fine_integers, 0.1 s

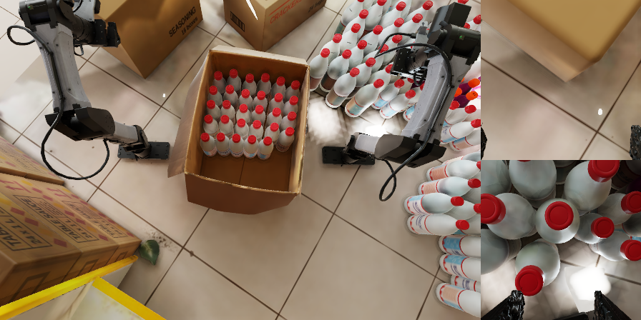R 198 -464 285, 33 -14 -93, -26 -96 5, 46. L 271 453 304, 45 2 -89, 2 -100 -1, 94. Camera -264 9 979, 24 1 -97, 3 -100 0
19765,-46366,28528,29732,-3857,5346,4616,27065,45267,30362,-30427,-253,-7195,9400

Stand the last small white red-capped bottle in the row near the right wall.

18831,-53113,24390,29358,-8784,3229,4712,27056,45240,30374,-30440,-255,-7208,9400
